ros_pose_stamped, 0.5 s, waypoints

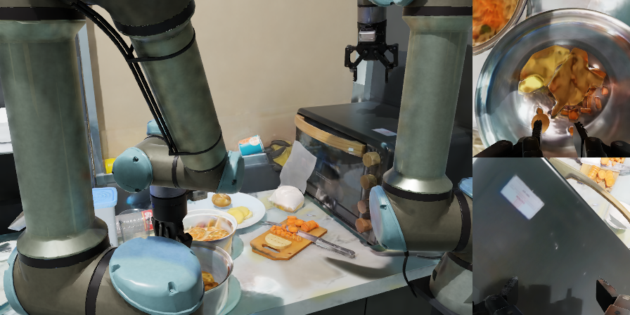R 536 -438 442, 9 -18 -98, 71 70 -6, 82. L 339 213 108, -1 0 -100, -95 -30 1, 35. Camera -465 371 645, 88 -34 -34, -36 -93 0
right_pose: {position: {x: 0.5364, y: -0.4381, z: 0.4416}, orientation: {x: 0.379, y: 0.920, z: -0.065, w: 0.078}}
right_gripper: {position: 0.0823}
left_pose: {position: {x: 0.3386, y: 0.2129, z: 0.1079}, orientation: {x: 0.805, y: -0.593, z: -0.003, w: 0.001}}
left_gripper: {position: 0.0354}

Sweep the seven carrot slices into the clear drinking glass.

right_pose: {position: {x: 0.5363, y: -0.4382, z: 0.4414}, orientation: {x: 0.380, y: 0.920, z: -0.065, w: 0.078}}
left_pose: {position: {x: 0.3743, y: 0.0968, z: 0.1453}, orientation: {x: 0.668, y: -0.744, z: 0.000, w: 0.000}}
left_gripper: {position: 0.0447}
